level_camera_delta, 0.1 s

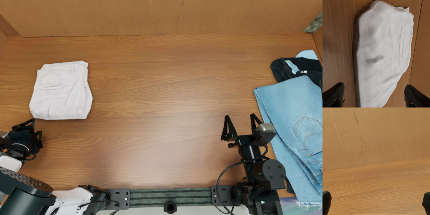R 258 596 189, -12 0 99, 97 20 12, 88. L -481 716 191, -7 56 82, 0 -82 57, 56. Camera 801, 0 94 35, 100 0 0

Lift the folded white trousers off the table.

L512547514496499494485
